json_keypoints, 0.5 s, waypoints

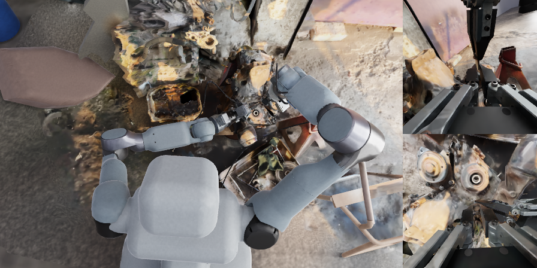R 534 -282 477, 23 15 -96, -77 63 -9, 13. L 537 -272 454, 57 -81 -16, -81 -51 -28, 6. Camera -49 -39 1575, 35 1 -94, 6 -100 1
{"right": {"points": [506.5, -300.0, 592.4, 546.9, -292.3, 478.5, 521.8, -271.8, 475.7]}, "left": {"points": [468.5, -175.4, 473.5, 526.2, -278.8, 450.0, 547.1, -265.6, 457.4]}}

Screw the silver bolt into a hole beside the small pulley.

{"right": {"points": [507.0, -300.0, 593.6, 542.6, -288.4, 479.2, 527.2, -275.8, 477.4]}, "left": {"points": [468.9, -175.3, 472.8, 521.9, -282.0, 449.1, 552.4, -262.6, 459.7]}}
